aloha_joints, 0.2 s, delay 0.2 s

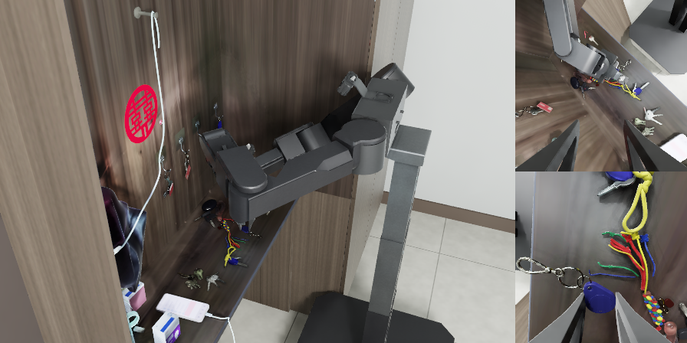R joints -44 0 67 -51 -20 53 59, 408 61 60, -1 11 -99, 97 24 2, 29. L joints 87 -57 -85 102 5 -68 17, 397 203 388, 2 -56 -83, -66 62 -43, 45. Camera -212 1463 1355, 31 -76 -56, -93 -38 0
[1.523, -0.989, -1.480, 1.784, 0.081, -1.181, 0.305, 0.45, -0.772, -0.008, 1.177, -0.890, -0.357, 0.927, 1.025, 0.29]

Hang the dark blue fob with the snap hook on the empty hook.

[1.523, -0.989, -1.480, 1.784, 0.081, -1.181, 0.305, 0.46, -0.670, -0.010, 0.989, -0.996, -0.534, 0.661, 0.745, 0.00]
